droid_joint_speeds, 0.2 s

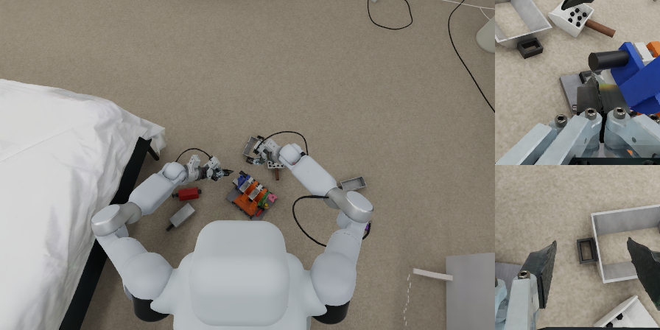R joints -11 63 -43 59 36 -24 -26, 593 -38 125, 32 52 -79, 85 -53 -1, 60. L joints 18 -51 45 -63 -55 5 39, 496 65 145, 23 -81 -55, -82 -46 34, 0. Camera 43 -14 1495, 34 0 -94, 1 -100 0

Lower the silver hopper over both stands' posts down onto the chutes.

[0.13, 0.22, -0.19, -0.53, -0.17, 0.23, -0.30, 0.80, 0.00, 0.00, 0.00, 0.00, 0.00, 0.00, 0.00, 1.00]
